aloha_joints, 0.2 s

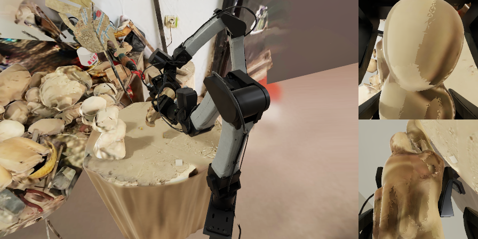R joints 27 104 63 -9 -69 75, 282 9 155, -22 94 -27, -49 -35 -80, 92. L joints -47 85 24 47 -12 52, 300 42 135, 80 -55 -24, -48 -36 -80, 65. Camera 14 753 662, 22 -76 -61, -96 -28 1
[-0.818, 1.491, 0.421, 0.825, -0.212, 0.911, 0.66, 0.464, 1.824, 1.108, -0.164, -1.211, 1.316, 0.93]

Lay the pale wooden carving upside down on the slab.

[-0.820, 1.493, 0.414, 0.823, -0.221, 0.920, 0.25, 0.399, 1.813, 1.156, -0.385, -1.251, 1.150, 0.94]
